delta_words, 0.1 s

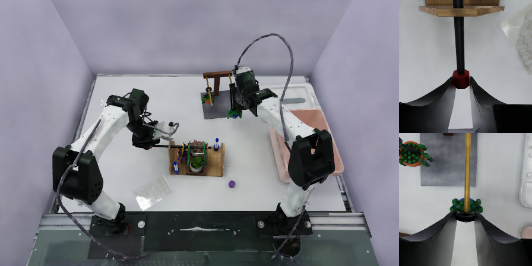R 154 788 618, -9 71 70, 99 0 12, 26. L -196 822 444, 35 94 -2, -4 0 -100, 22. Camera 948, 0 86 52, 100 0 0

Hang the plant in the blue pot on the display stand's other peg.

R down 1 away 6 tipaway 0 close 26 L right 0 tipaway 0 close 22
